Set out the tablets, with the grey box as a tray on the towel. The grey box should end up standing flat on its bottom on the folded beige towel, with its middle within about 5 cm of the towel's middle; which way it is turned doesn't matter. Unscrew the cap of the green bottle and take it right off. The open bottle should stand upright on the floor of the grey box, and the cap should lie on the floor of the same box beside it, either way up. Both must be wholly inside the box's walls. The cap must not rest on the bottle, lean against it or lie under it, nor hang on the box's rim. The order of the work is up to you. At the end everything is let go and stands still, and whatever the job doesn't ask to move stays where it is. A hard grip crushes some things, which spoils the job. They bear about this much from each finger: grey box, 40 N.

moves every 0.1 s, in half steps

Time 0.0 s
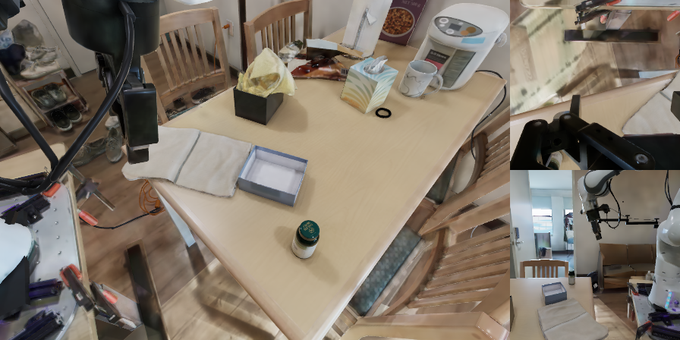C552 R460559305474596487448498585088e366460287

R514518511501508498474
R529536521501516496474
R544558534504524493477
R552572543504530493487
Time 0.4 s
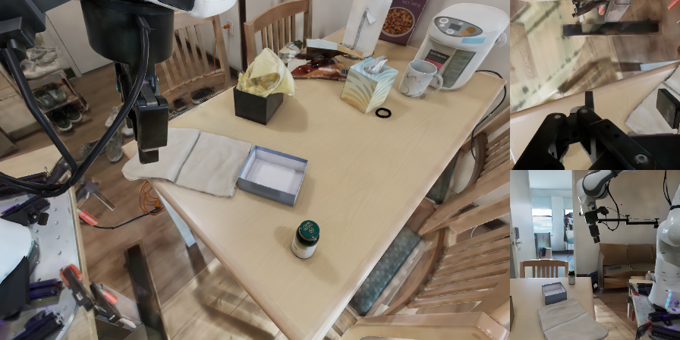C552 R464563308476597489453498588063e369460289

R554576545504532493500
R555578546504534493500
R557576547504536493500
R557572550503536490500
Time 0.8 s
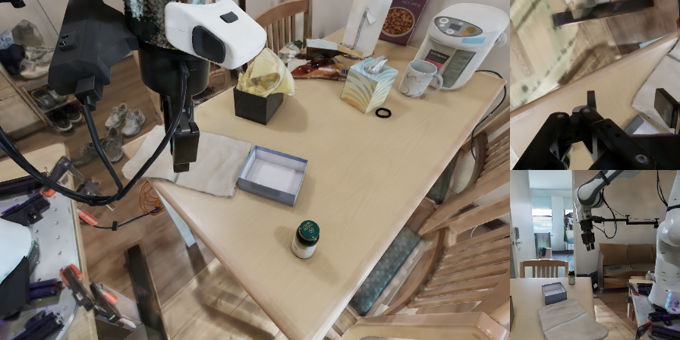C552 R472574313479598495468498595061e378461293

R559570551502534491500
R560570553502534491500
R562570551502534491500
R564570551500534490500
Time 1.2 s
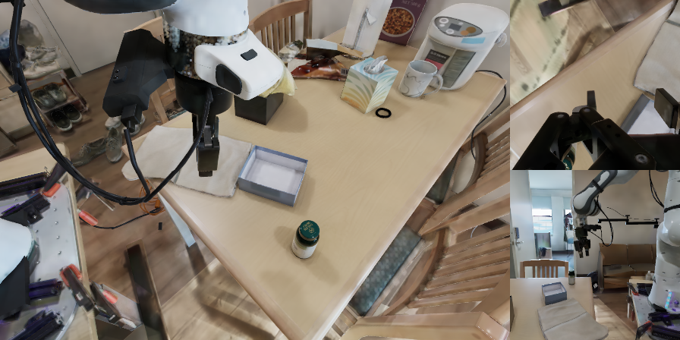C552 R480585319484599499483499599061e387462297

R564572551500534490500
R564572551499534492500
R563572552499536492500
R564574551499536492500
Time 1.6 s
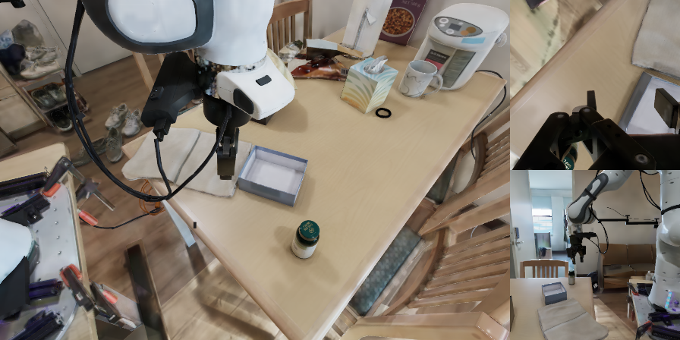C552 R488595326489599500499500600061e397465303

R564574551499534492500
R563576550499534492500
R563576550499534492500
R561578548499534492500
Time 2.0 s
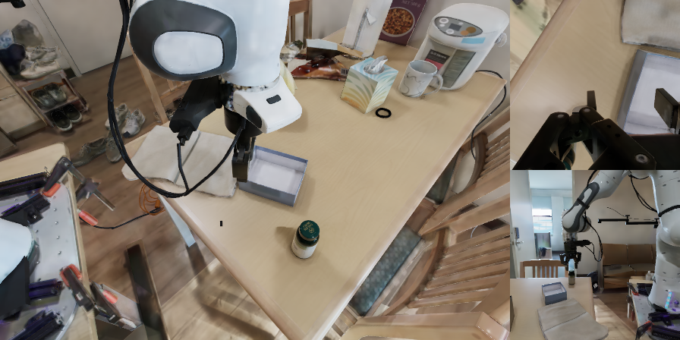C552 R496606332494600501515500599061e407470308

R558578546499534492500
R554576542498532493500
R547568537498528493500
R541558532499524494500
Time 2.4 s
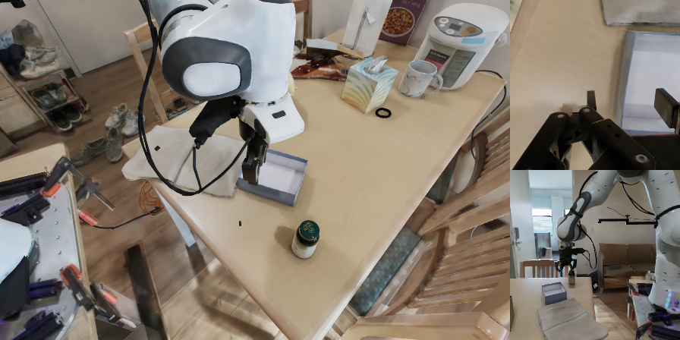C552 R503616337498600500528500596061e414476314

R532544524500520497500
R524536518500514497500
R520530514501510498500
R514528511501506498500
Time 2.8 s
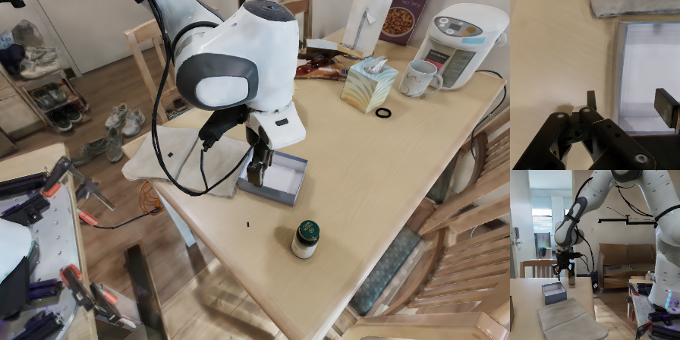C552 R505621339500600500533500594061e418480317

R511526512
R511526512
R510524513
R510524513
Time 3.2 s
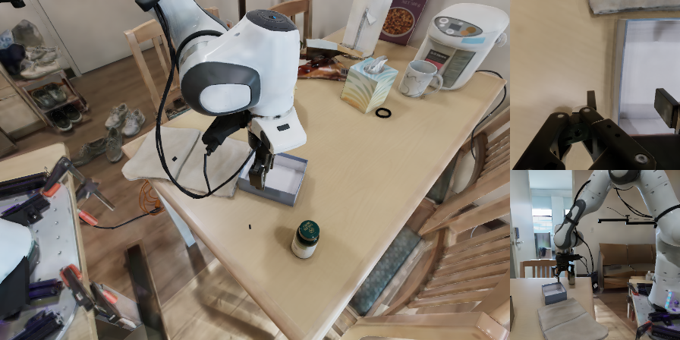C552 R506624339500600499534501594061e420482318

R508520512
R507516511
R505510509
R504506508
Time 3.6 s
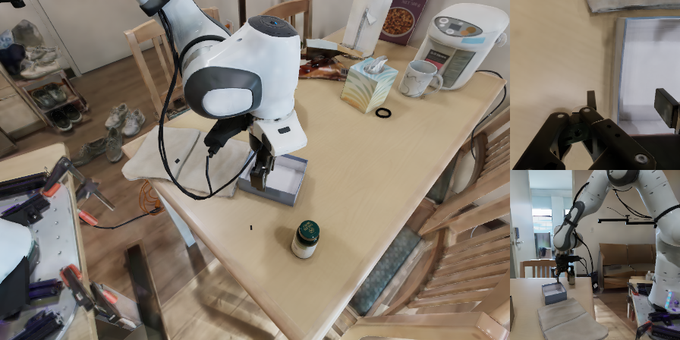C552 R507626339500600499534501594061e421483318

R504504508
R504504508
R502504507
R502504504
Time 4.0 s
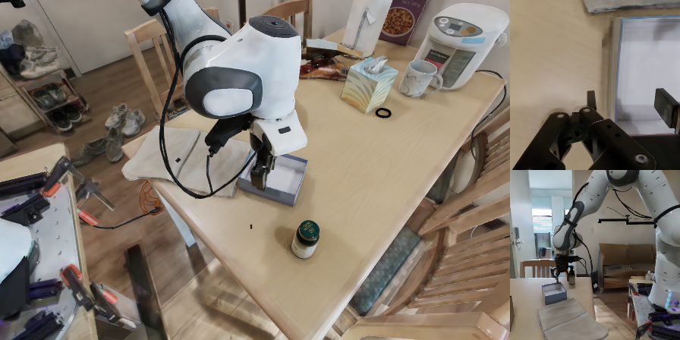C552 R507626340500600500535500594061e422484319

R500504503
hold
hold
hold
hold
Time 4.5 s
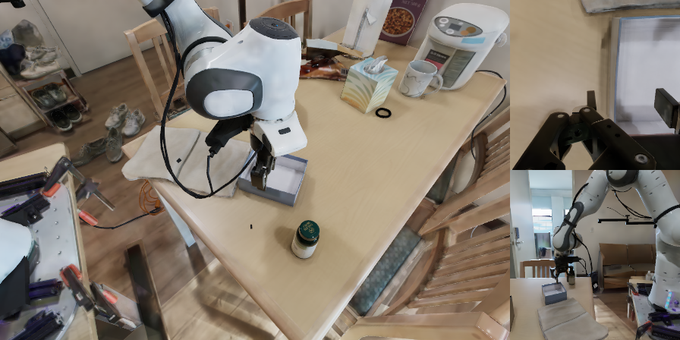C552 R507627341500600500535500594061e422484319

R500504500500502500478
R502510501500502500478
R502512501500500500481
R502516504500500500491
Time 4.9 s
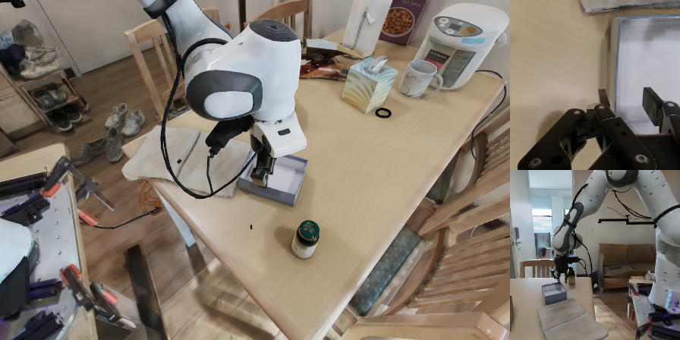C552 R507628341500600500536500593039e422484319

R502520504
R503516503
R503518503
R503518503
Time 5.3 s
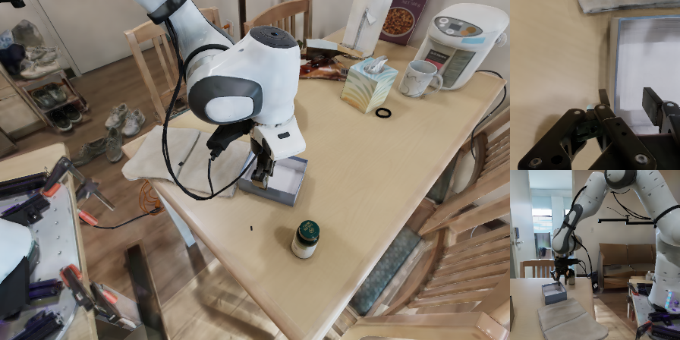C552 R508630341500600500536500593039e424486320

R503516503
R503516503
R503518503
R504516501
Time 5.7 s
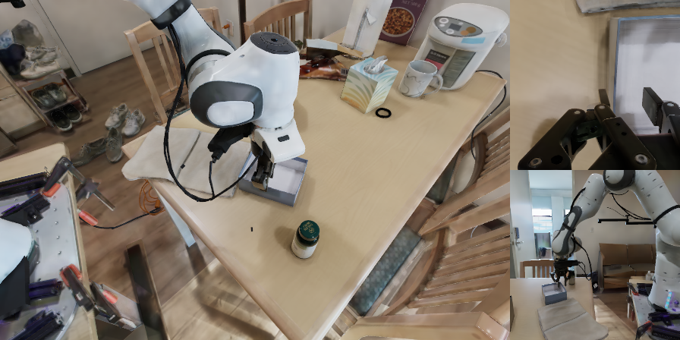C552 R508632342500600500536500593039e425487321

R504516501
R503518500500502500500
R503516500
R503518500
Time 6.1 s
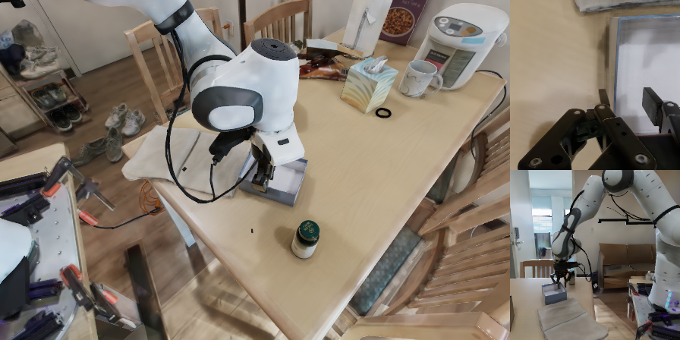C552 R508635342500600500537500593039e426489321

R502518501
R502516501
R502516501
R503518500
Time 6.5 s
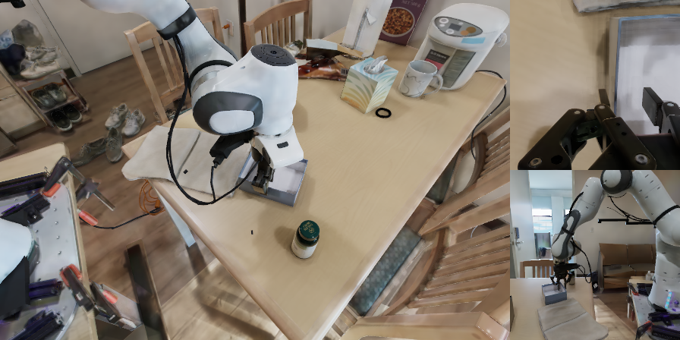C552 R508637342500600500537500593039e427490322

R503516500
R501518498
R501518498
R501516498
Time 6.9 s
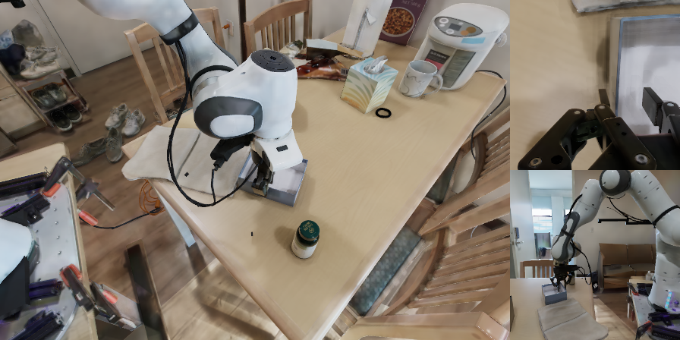C552 R508640342500600500537500593039e428492322

R501516498
R504518498
R503516497
R503512497
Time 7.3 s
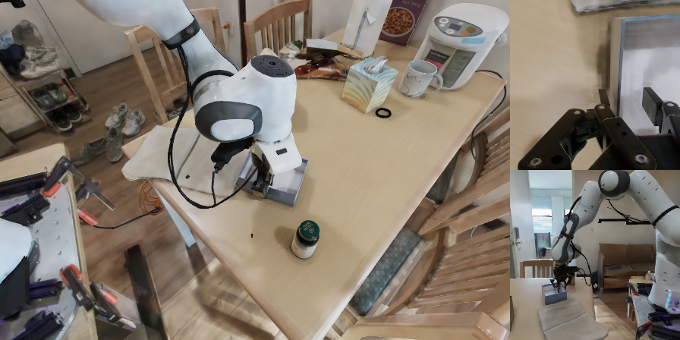C552 R508642342500600500537500593039e429493323

R503506497
hold
hold
hold
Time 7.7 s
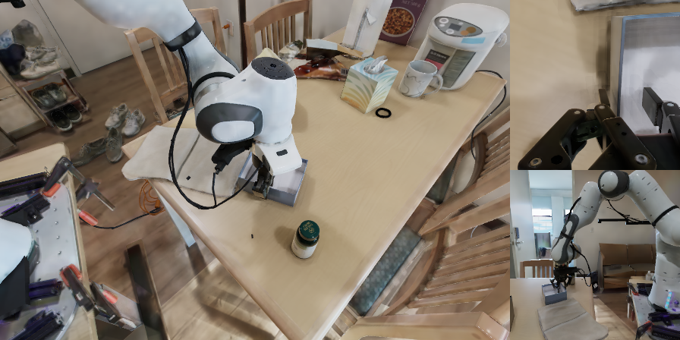C552 R508642342500600500537500593039e429494323

hold
hold
hold
hold
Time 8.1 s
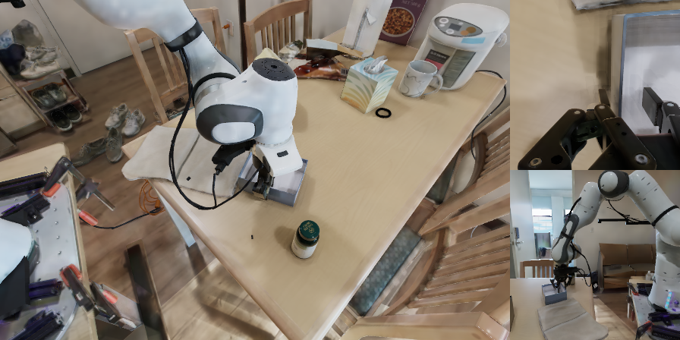C552 R508642342500600500538500593039e430494322

hold
hold
hold
hold
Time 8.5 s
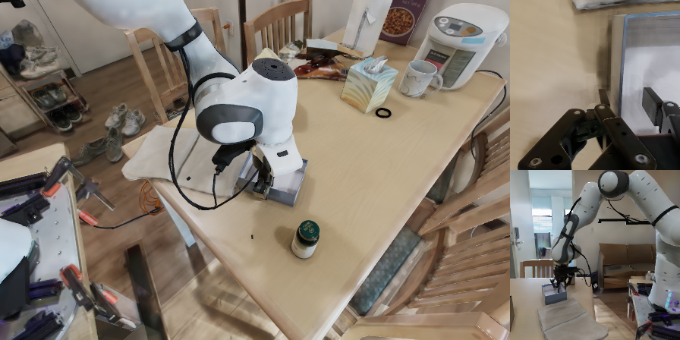C552 R508642342500600500537500593039e430494322

R500500500500500500460
R500500500500500500460
R500500500500500500464
R500500500500500500474
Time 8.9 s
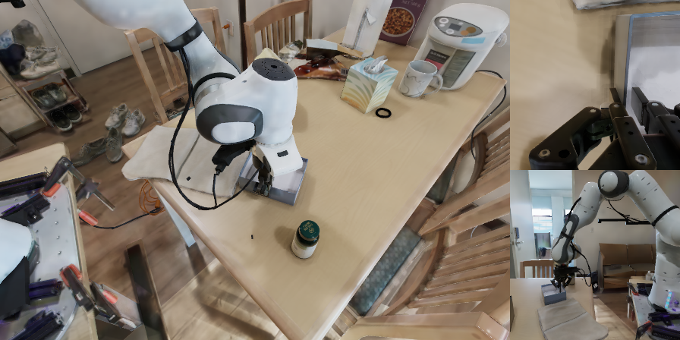C552 R508642342500600500537500593012e430494322

R500500500500500500483
R500500500500500500493
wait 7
R497472500
R497444500
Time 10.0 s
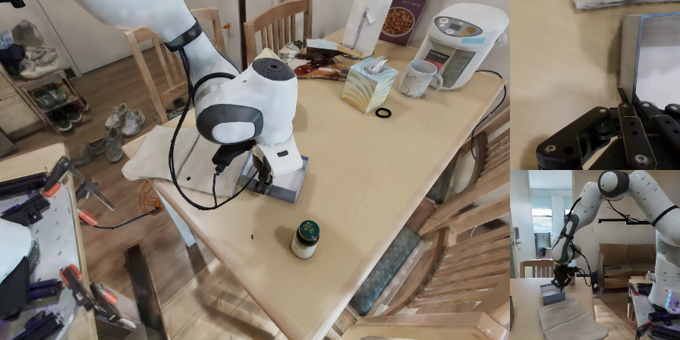C552 R509642342500600500537499593003e429493322

R489426507500490500497
R475414511499478502497
R456422515497464503497
R439436520496454505497
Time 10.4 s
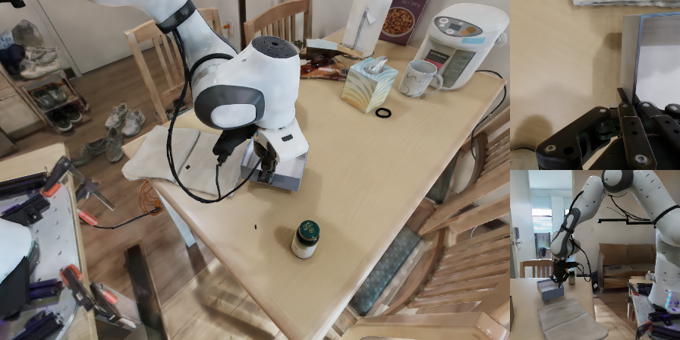C552 R509633345502600502526498596003e426489321

R428452524495448503497
R426462524495446503497
R426468524496444502497
R427472522496444502497
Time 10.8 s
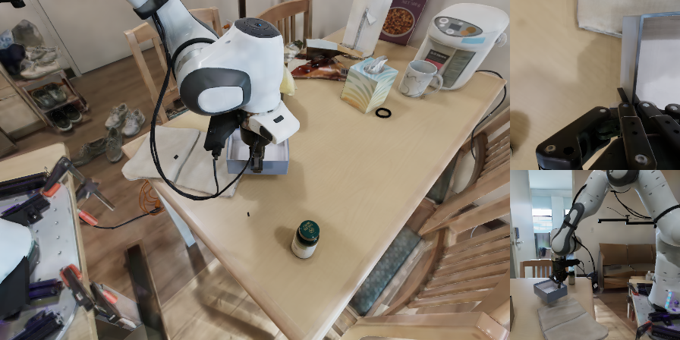C552 R501630351500600502499498600003e422484320

R430474522497444500497
R434476523496444499497
R437480523497444497497
R438482524497444497497
